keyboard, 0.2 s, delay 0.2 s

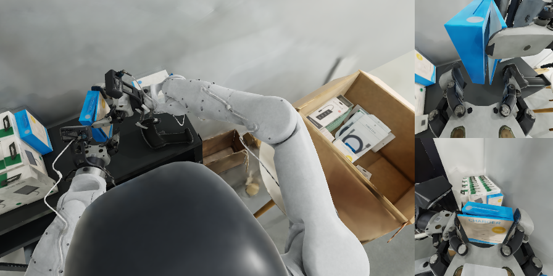R -330 621 423, -98 -3 -20, -20 -1 98, 113. L -322 699 389, -9 22 97, 100 0 9, 87. Camera 1081, 0 88 47, 100 0 0

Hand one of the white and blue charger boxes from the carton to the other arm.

R> x11 L> x19
